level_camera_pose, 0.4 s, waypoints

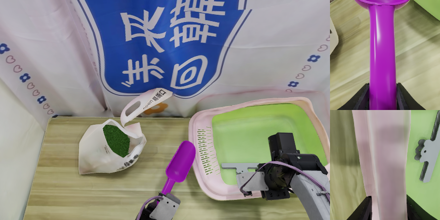R 305 820 151, 0 100 0, -9 0 100, 31. L -21 827 94, 14 72 68, 87 24 -44, 26. Camera 943, 0 89 46, 100 0 0
R576705288500600500491500600031 L495707274514572568587524456026

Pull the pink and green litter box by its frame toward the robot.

R576705288500600500491500600030 L495698275521567571588519456000
